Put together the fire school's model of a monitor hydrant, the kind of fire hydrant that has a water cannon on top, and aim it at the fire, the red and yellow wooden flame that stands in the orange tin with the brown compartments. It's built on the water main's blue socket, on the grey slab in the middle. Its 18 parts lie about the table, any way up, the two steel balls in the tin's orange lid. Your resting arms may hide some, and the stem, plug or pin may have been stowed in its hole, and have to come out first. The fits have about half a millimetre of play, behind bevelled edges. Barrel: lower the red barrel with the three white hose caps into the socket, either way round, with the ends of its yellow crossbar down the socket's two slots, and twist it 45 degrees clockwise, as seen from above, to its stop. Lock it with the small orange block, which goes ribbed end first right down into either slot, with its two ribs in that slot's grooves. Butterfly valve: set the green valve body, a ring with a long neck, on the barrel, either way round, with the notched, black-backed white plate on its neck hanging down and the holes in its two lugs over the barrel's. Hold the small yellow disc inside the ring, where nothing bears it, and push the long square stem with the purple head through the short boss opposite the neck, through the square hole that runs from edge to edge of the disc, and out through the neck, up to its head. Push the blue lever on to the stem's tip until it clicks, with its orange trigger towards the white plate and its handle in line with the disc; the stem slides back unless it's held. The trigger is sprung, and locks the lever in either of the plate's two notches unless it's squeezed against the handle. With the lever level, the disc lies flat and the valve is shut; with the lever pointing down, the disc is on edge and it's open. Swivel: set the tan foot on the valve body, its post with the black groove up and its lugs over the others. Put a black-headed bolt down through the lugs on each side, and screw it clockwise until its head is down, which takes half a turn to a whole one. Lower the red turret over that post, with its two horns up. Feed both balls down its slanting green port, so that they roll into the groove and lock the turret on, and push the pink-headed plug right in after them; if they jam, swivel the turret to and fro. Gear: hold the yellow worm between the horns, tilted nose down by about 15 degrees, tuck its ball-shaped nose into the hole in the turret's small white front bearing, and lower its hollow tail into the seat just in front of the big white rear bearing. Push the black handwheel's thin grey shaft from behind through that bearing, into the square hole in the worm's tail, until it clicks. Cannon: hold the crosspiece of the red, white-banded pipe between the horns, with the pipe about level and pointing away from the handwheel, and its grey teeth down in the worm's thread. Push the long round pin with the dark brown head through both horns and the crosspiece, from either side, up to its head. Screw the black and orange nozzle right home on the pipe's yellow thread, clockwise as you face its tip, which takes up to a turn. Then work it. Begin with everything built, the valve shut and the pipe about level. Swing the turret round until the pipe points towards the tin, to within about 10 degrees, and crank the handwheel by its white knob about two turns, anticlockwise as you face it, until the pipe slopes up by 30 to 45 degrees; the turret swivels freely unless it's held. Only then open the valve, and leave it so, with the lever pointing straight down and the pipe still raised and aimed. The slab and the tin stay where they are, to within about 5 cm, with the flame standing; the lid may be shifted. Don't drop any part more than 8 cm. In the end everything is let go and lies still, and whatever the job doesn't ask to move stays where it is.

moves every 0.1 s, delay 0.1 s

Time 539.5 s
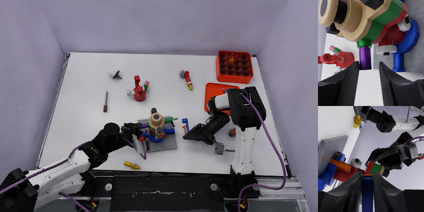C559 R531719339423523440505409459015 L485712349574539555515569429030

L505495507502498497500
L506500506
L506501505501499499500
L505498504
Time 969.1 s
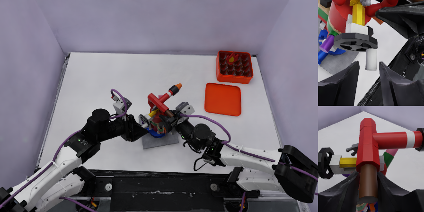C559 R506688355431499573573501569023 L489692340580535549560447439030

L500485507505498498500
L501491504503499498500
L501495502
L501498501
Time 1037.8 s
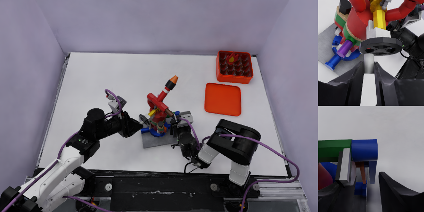C559 R523726368478516596597501523034 L485696347580529553560450438014

R504505498
R503505498
R503505498
R503505498
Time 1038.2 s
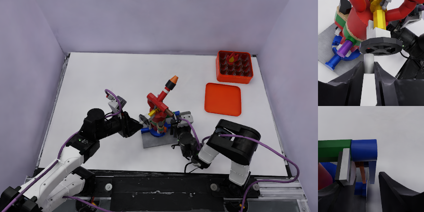C559 R523726367477516596597501523034 L485696347580529553560450438014

R503505499
R503505499
R503505499
R502504499
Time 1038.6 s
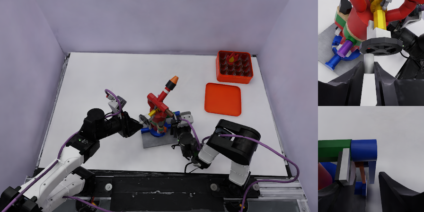C559 R523726367478516596597501523034 L485696347580529553560450438014

R502504499
R502504499
R502504499
R502504499
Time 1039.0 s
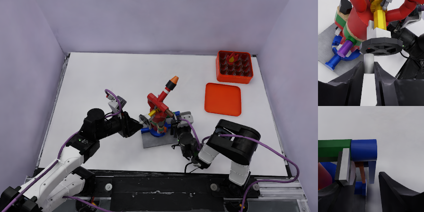C559 R523726367478516596597501523034 L485696347580529553560450438014

R502504499
R502504499
R502503499
hold
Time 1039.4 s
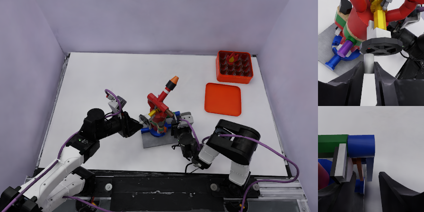C559 R524727367479518596598499522034 L485696347580529553560450438014

R496496501
R496495502
R496494502
R497495502
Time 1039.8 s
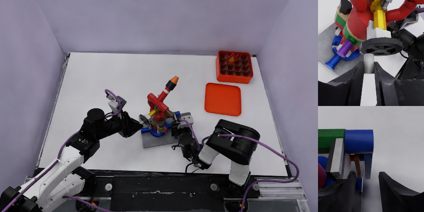C559 R525728367479519596598498522034 L485696347580529553560450438014

R496495501
R496495501
R496495502
R497495502
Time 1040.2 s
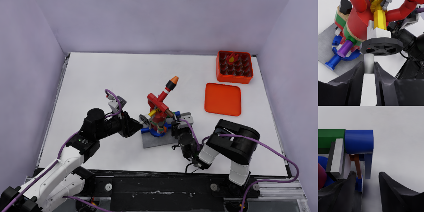C559 R525728367479519596598498522034 L485696347580529553560450438014

R497496502
R497496501
R497497501
R498498500
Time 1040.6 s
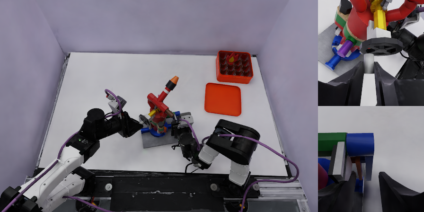C559 R524727367479518596598499522034 L485696347580529553560450438014

R498499500
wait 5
L500500500500500500519
L500500500500500500519
L500500500500500500517
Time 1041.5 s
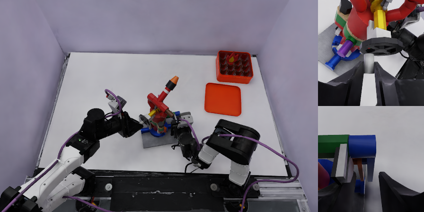C559 R524727367478517596597499522034 L485696347580529553560450438015

L501496501
L502491502504500498500
L502490502504500498500
L502490503504500498500
R501496492 L495489497504500498500
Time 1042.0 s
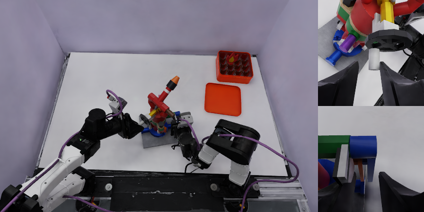C559 R524727367478517596597499522034 L484699346578533553562449440032

R501492484 L488489492504500499500
R504486475 L482494483501501500500
R507485467498501498500 L478504474497503503500
R514485465496503496500 L478506477496502504500
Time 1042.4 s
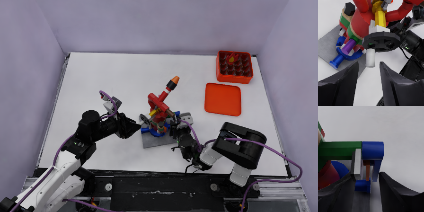C559 R522722364476515596597501524034 L481693345578526557562452438032

R515482467496503496500 L480502483497501504500
R522478471496504494500 L479491493499498505500
R529477474495504491500 L478480501501497506500
R533471481492501489500 L477464511504495508500
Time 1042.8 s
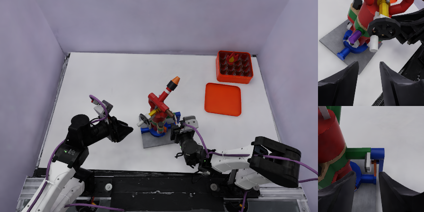C559 R523708354473512596596506526034 L473692343575528561566455440032

R532463487491498488500 L477454518507495509500
R532460495488494487500 L479454524506495511500
R531467499485489485500 L479457528505494512500
R531475505483484484500 L480459531504493512500
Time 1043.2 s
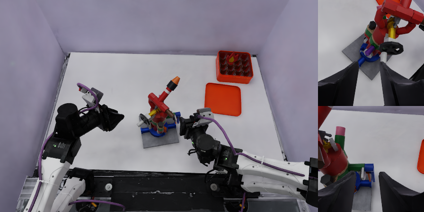C559 R531686352472512595596511527034 L465676350566527570574466442032

R527479506482479485500 L480458533505492513500
R524480508483475489500 L480459532505491513500
R518479509484471493500 L480461531505490513500
R509486507487472496500 L484477520502492509500
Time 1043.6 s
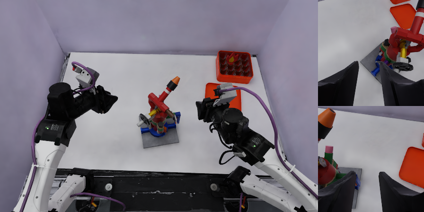C559 R545669360467521592594510532034 L460662361558529576581479446032

R499493503489473498500 L489492510499495506500
R490501500490476499500 L493501501498497503500
R491503499492480500500 L496501499498499502500
R492501499495485500500 L497499499
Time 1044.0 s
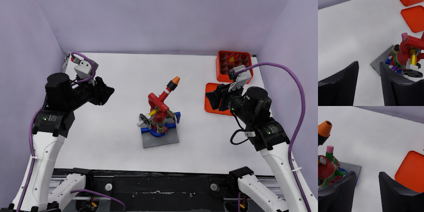C559 R551662364454527585589512544034 L458658365553531579585484450032

R496497499497490500500 L498498499
R496495500498492500500 L499498500
R499495502498494500500 L500498500
R502498504498496499500
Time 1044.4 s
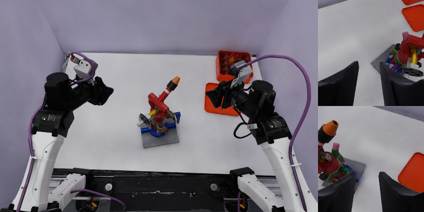C559 R550660364446529579584515552034 L457658365552532579585485450032

R502499504497497499500
R501499503497497499500
R502498504497498499500
R501500503498498499500
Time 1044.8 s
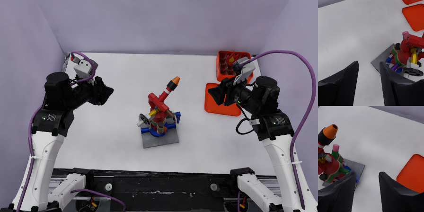C559 R552658366445529578584515553034 L457658365552533579585485450032

R500503502498498499500
R499505502497498499500
R499506502497498499500
R499505502497498500500
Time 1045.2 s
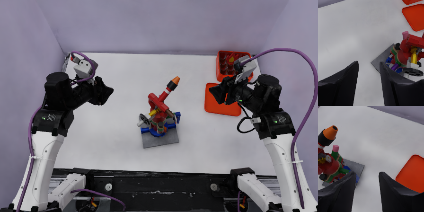C559 R552657366445529578583514553034 L457658365552533579585485450032

R499505502
R499504501
R499502501
hold
